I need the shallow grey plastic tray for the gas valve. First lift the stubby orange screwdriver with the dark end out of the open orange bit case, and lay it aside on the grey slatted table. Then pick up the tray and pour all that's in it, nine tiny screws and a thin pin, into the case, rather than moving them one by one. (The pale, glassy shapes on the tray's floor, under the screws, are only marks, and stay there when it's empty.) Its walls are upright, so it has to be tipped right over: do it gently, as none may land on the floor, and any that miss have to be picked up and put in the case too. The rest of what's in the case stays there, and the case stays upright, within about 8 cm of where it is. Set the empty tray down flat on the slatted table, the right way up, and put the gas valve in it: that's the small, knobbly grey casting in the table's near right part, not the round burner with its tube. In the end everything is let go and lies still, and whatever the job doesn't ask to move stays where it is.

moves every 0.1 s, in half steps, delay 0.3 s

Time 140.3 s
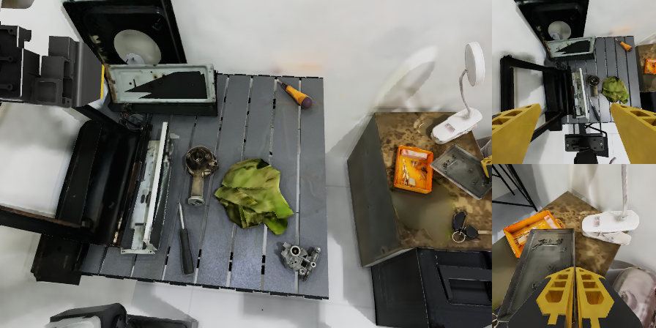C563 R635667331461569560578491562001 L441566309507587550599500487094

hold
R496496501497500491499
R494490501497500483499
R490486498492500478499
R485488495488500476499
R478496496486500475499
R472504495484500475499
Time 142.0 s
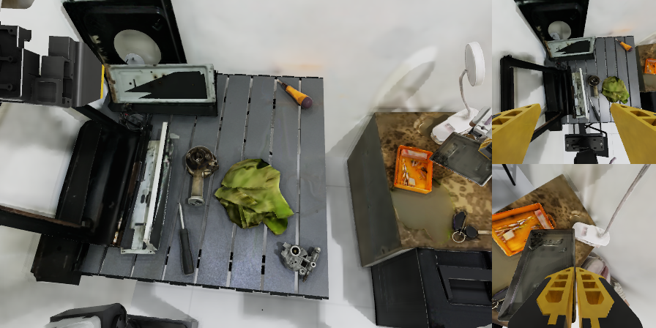C563 R626651335506583555560453565001 L441566309507587550599500487094

R466512484477510445499
R469514480475512445499
R469514480477512443499
R469512480478512441499
R469510478478512441499
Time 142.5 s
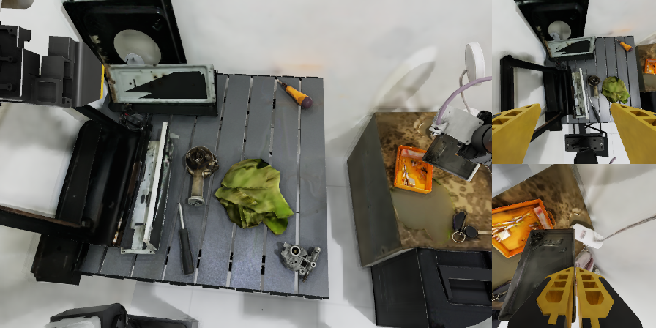C563 R616650338532581549542441569001 L441566309507587550599500487094

R471510479478512439499
R473514477476512441499
R474524471473512443499
R475538467471512444499
R476548461471512446499
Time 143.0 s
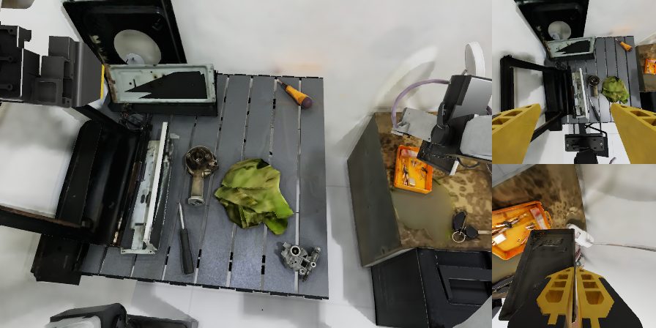C563 R606646342557568547523433570001 L441566309507587550599500487094

R476548461469512446499
R476546461471512446499
R488540461473510459499
R492536464474510461499
R493530470478510462499
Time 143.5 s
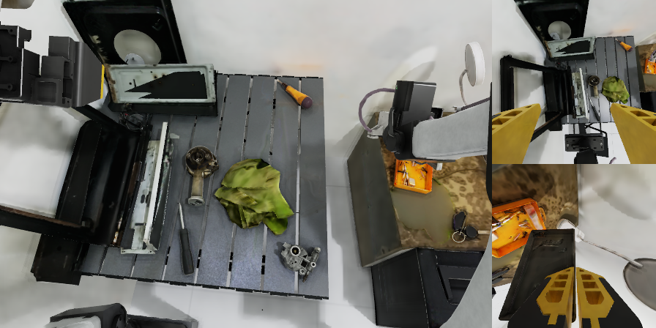C563 R598648343574551543505432573001 L441566309507587550599500487094

R486534473478510462499
R488532474479508470499
R492528476482508473499
R494524479485508471499
R489530480483508471499
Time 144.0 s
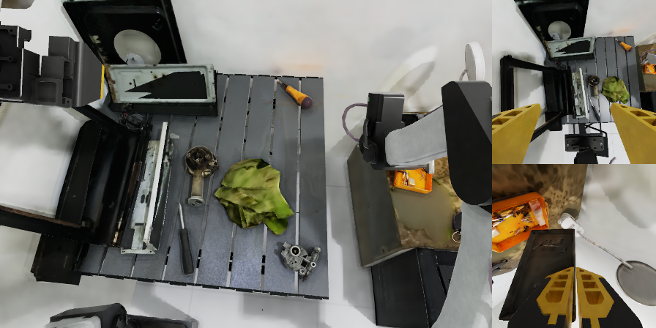C563 R595650342582541539495437577001 L441566309507587550599500487094

R484536477479508470499
R488532476480508472499
R494528475482508477499
R498526473483508481499
R500526474484508485499
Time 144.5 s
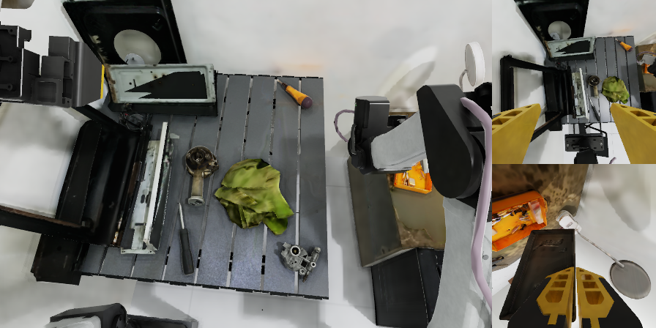C563 R593651343586533538489438578001 L441566309507587550599500487094

R498526475486508487499
R498528475488506488499
R498524477488506490499
R501514482491504492499
R502504488495504495499
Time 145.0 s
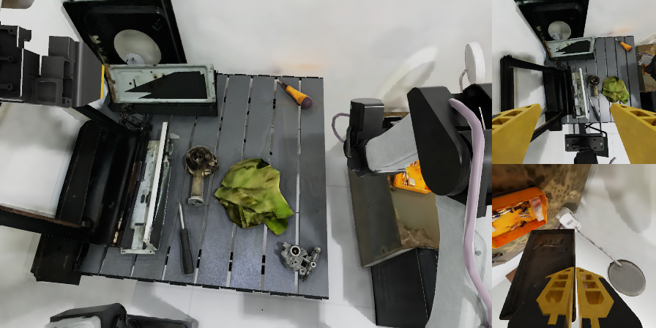C563 R592652342589530536487442580001 L441566309507587550599500487094

R501500494
R501502496
R500504498
R498504500
R498504500
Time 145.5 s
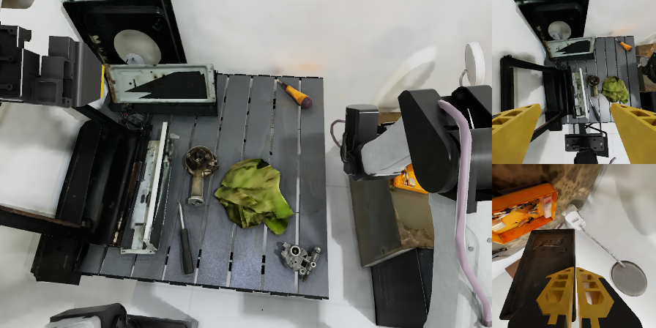C563 R593653340590527533487445582001 L441566309507587550599500487094

hold
hold
hold
R515484496505498517499
R532468493508498534499
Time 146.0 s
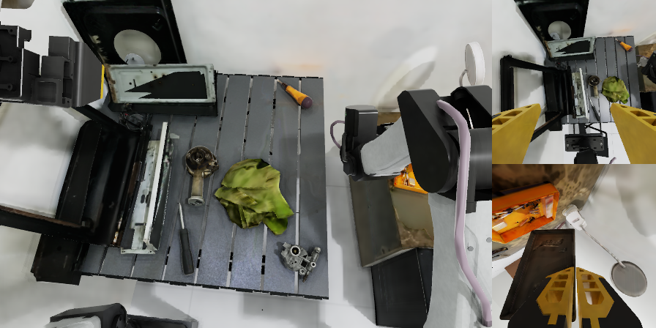C563 R592654340590527533487446583001 L441566309507587550599500487094

R543446497518500548499
R555420511533504556499
R542414513539504557499
R527422507535504559499
R488408498531508556499
R458384499532516552499
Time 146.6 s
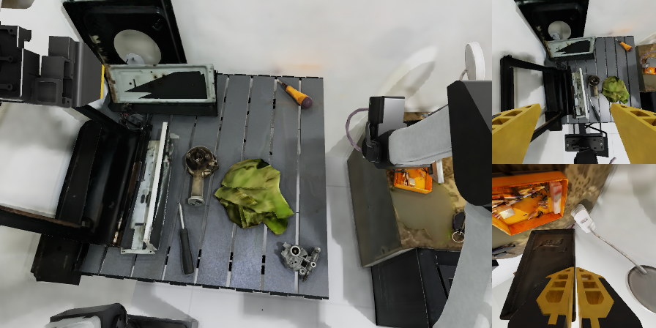C563 R601648336582549530502445584001 L441566309507587550599500487094

R440366518542520552499
R432360539552520552499
R430380541549518555499
R431400533545516558499
R430412531540514560499
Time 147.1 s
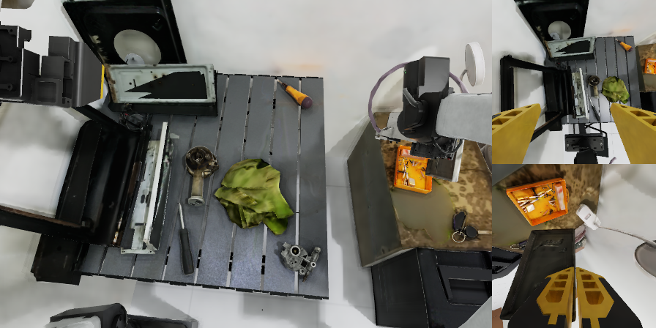C563 R595632332566571526527446580001 L441566309507587550599500487094

R424416530540512560499
R413420532540508560499
R404424530538506561499
R398436529535502559499
R393444530533500556499
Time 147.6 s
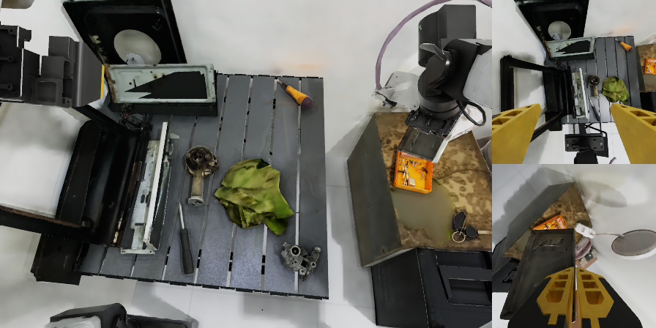C563 R583620334544584533551447568001 L441566309507587550599500487094

R410452525528500547499
R412456526527498545499
R408460527527496543499
R402464526525494545499
R397474519519490544499
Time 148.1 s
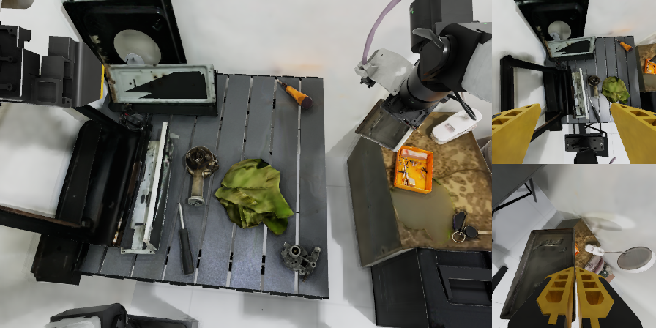C563 R567617338520588542565456562001 L441566309507587550599500487094

R398484515515490543499
R398490515513490541499
R419494508510492534499
R422506507506492536499
R417516508506492538499
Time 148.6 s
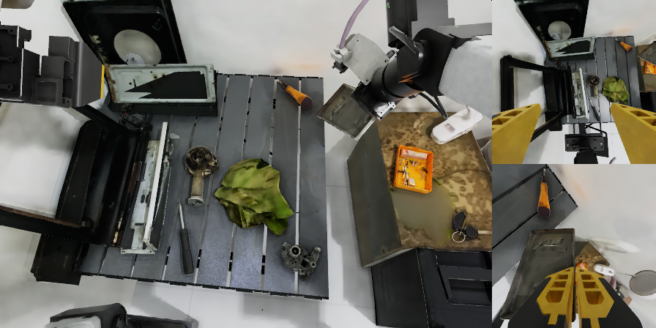C563 R549615344499585553570463560001 L441566309507587550599500487094

R405522512505490539499
R425522501501490533499
R431534498500492536499
R433542503503494543499
R439542500499494540499
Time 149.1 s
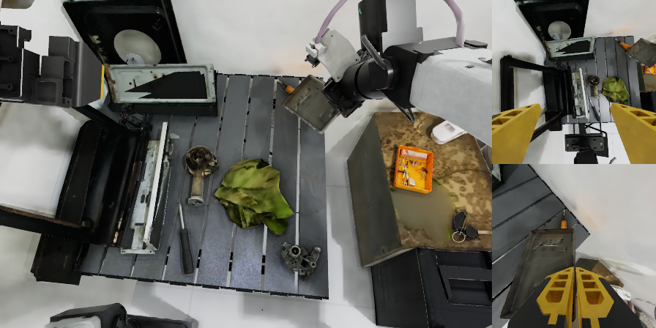C563 R534617348482579558573471562001 L441566309507587550599500487094

R439558490496494546499
R442556492500494547499
R449550487497494542499
R461552481492494533499
R468540484495494528499
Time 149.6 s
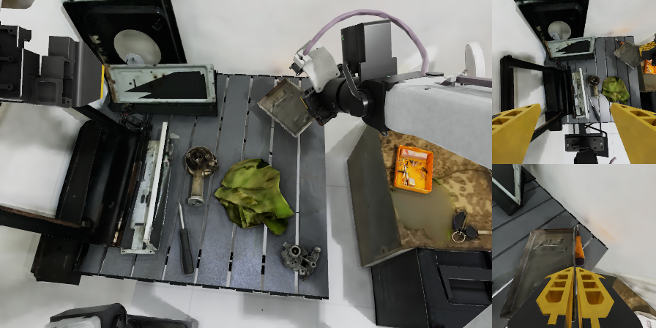C563 R525625351465568564577483561001 L441566309507587550599500487094

R474534487496494522499
R476530486495494519499
R480524486495494515499
R482518487498494514499
R482514489498494514499
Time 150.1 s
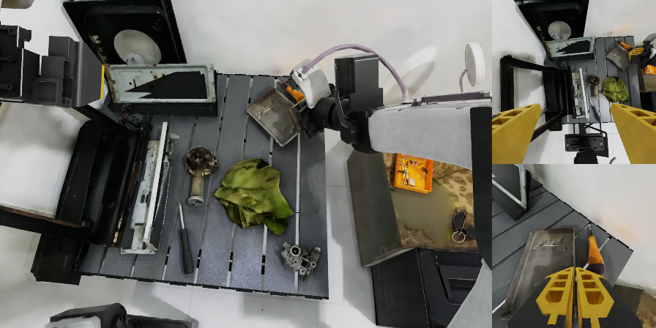C563 R521635351456564563579493562001 L441566309507587550599500487094

R484518487498496512499
R484522487496496511499
R486522485496496510499
R489520484495494507499
R491518482495494505499
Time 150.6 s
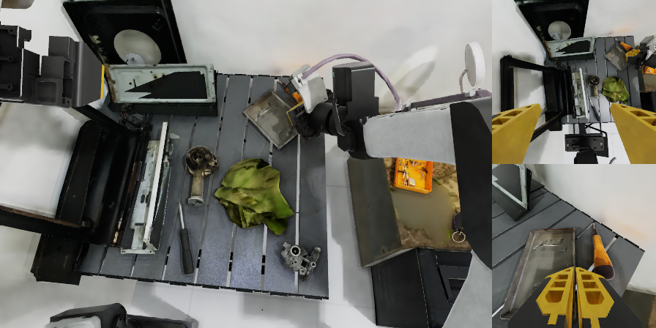C563 R520638351453561564579496561001 L441566309507587550599500487094

R491516482495494505499
R491516482495494505499
R493516483495496505499
R493516483495496503499
R494514485495496503499
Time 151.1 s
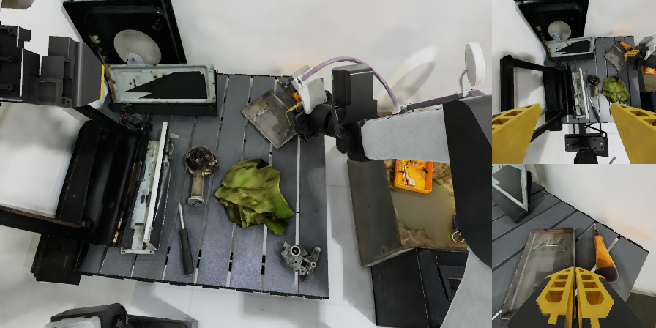C563 R519638351452560564579498561001 L441566309507587550599500487094

R496512489
R497510493
R499508496
R501506496
R503506496
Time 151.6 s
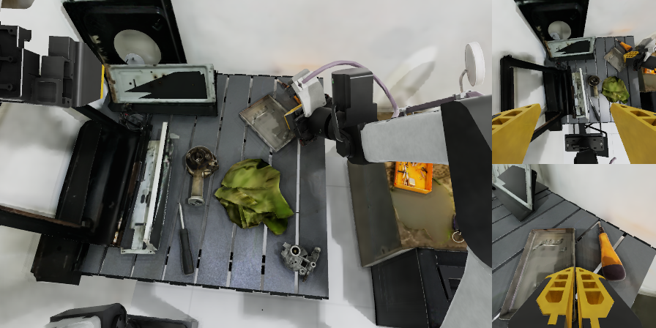C563 R518639350449559562578501563001 L441566309507587550599500487094

R502506498
R502506498498500498514
R502506498498500498513
R502498502500500498509
R499494504
R499494504
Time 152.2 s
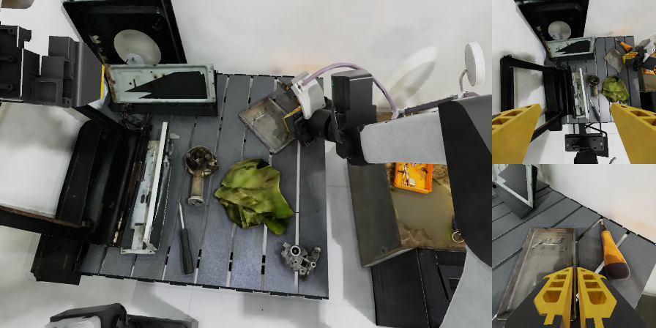C563 R518641349449560562577501563013 L441566309507587550599500487094

R499494504
R499482504502502500500
R499472504506502503500
R499446504511502504500
R499424504515502507500
R499398482510498500500
R499372467507496495500
R496370455506492489500
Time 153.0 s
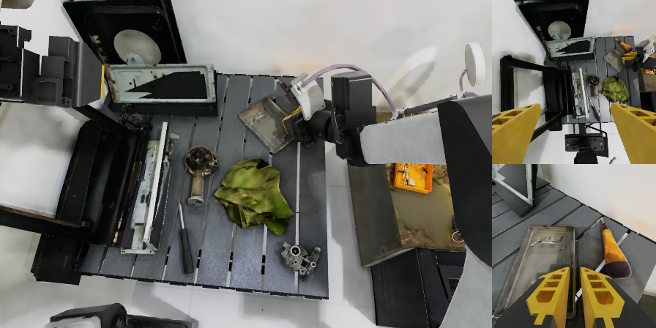C563 R518640348449561561577500564013 L441566309507587550599500487094

R494388450507488485500
R496420455507490485500
R498440451505490485500
R500450441501490482500
R500452443499490484500
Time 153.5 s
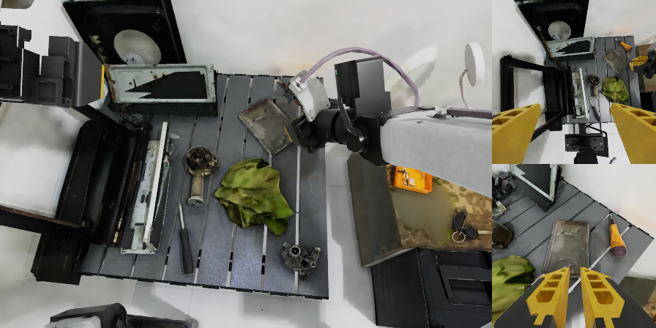C563 R518629334453572550574501568013 L441566309507587550599500487094

R499450445501488484540
R500450443501488484540
R499452447503490484527
R498454443501490484509
R500460439499490484505
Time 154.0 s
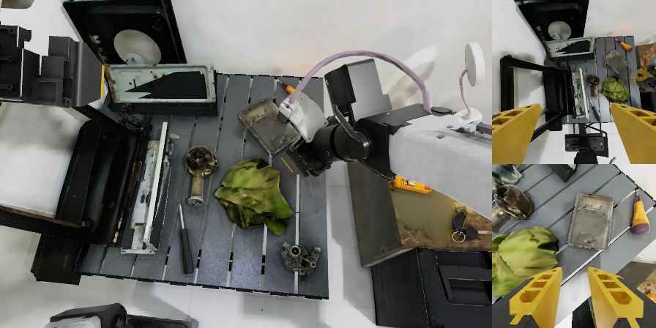C563 R518628317461585534568501574053 L441566309507587550599500487094

R500462443499490484500
R498462443500490486500
R498464441500490486500
R496466438500490486500
R497470435500492486500
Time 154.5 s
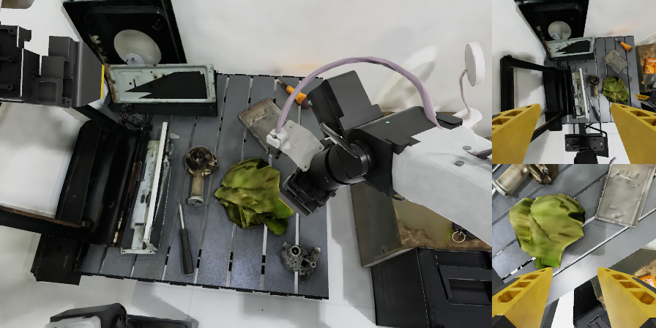C563 R518626299473594519560501580061 L441566309507587550599500487094

R498474439498494486500
R499476447500496490500
R498476467503500494500
R496486477506502499500
R495494483506502499500
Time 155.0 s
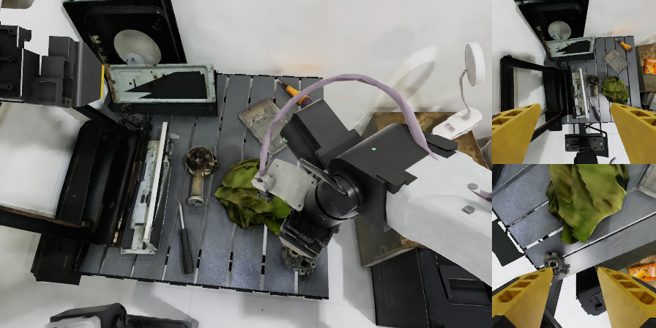C563 R518624282486599506551502586061 L441566309507587550599500487094

R494500485504504501500
R496498489506504501500
R495496493506504503500
R495494495506504503500
R494492497505504505500
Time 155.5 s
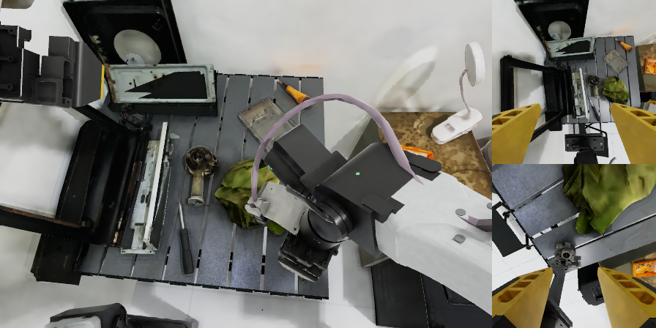C563 R518626275492600503548502588061 L441566309507587550599500487094

R492494497505504505500
R493494495505504505500
R492492501507504505500
R493488505507504505500
R492486511509504508500
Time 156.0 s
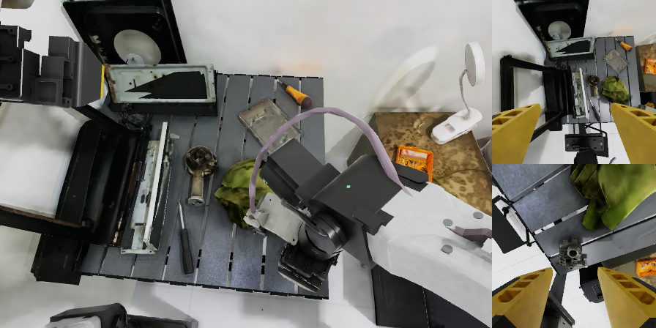C563 R519628272494600500547502588061 L441566309507587550599500487094

R492486511509504508500
R492486511509504508500
R492484511509504508500
R492486511507504507500
R492490509505504507500
R495494507
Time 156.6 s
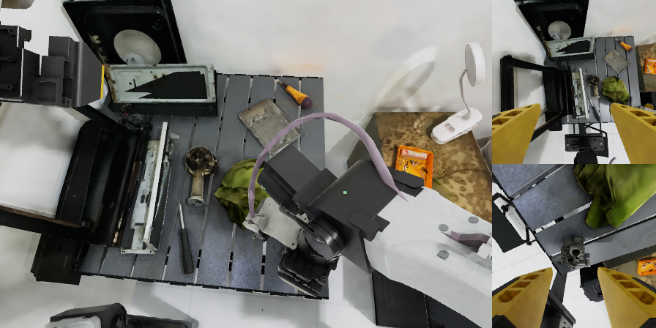C563 R519628272494600501548502588061 L441566309507587550599500487094

R497496504
R499496504
R499498504
hold
hold
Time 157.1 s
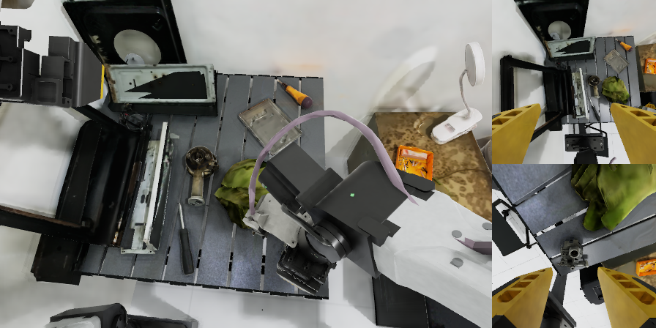C563 R518627273492600503549501587061 L441566309507587550599500487094

R492528497502494500500
R487556494502488500500
R496554485497488495500
R503556480491490490500
R502554486493492493500
R502552488493494493500
R507548485493494493500
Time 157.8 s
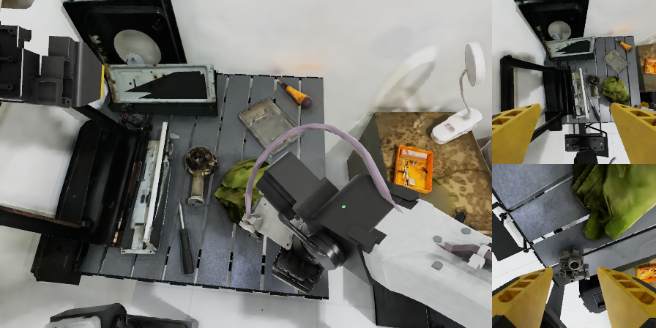C563 R515633274489599507547499588061 L441566309507587550599500487094

R506532487495494495500
R507522485495494493500
R506518487495494493500
R506516489495494495500
R506516489495494495500
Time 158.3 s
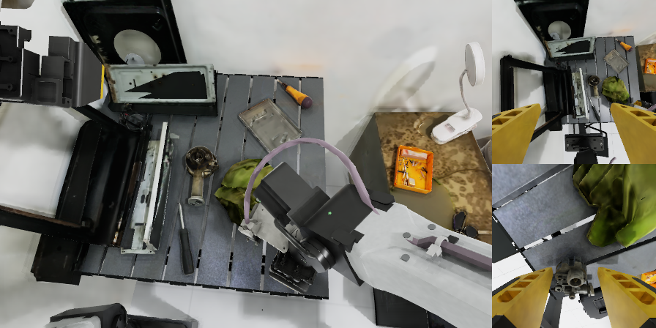C563 R515639274490599506546499589061 L441566309507587550599500487094

R506516489495494495500
R506514491495496495500
R503508494
R501502496498498498460
R500500498500500500460
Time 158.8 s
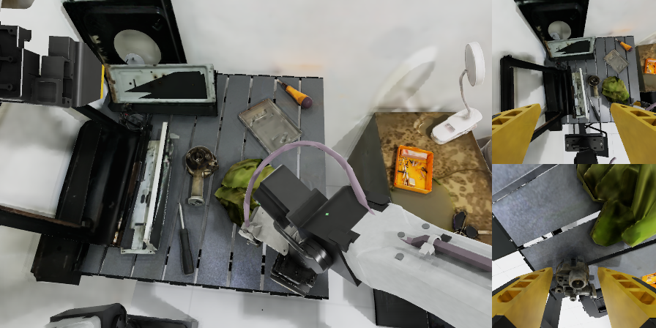C563 R516640273491600504545500589061 L441566309507587550599500487094

R500500498500500500460
R500500498500500500460
R500500498500500500460
R500488498503500505490
R500478500507500507490
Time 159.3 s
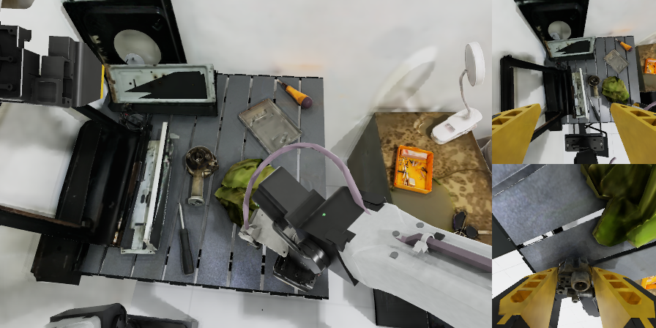C563 R516641272492600504544500590045 L441566309507587550599500487094

R498452502517500517490
R493426505526500527490
R492388509523500522490
R492366509514500515490
R482386544507504509490
R470408582508508512490
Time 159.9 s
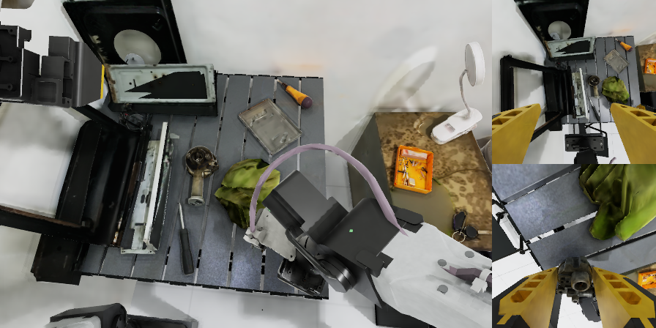C563 R517632271484598512544496590045 L441566309507587550599500487094

R477436589501510504490
R485466587496512499490
R482478592498512502490
R481484596498512502490
R486484573497508504490
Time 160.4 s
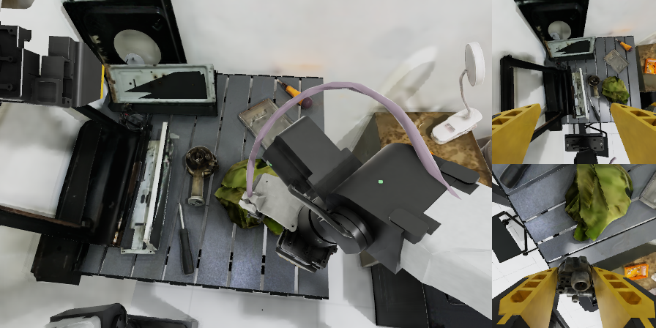C563 R515618281486598511548497588045 L441566309507587550599500487094

R487484575498508502490
R486482583498510502490
R483486599500514502490
R489488577500512502490
R491488576500512502490
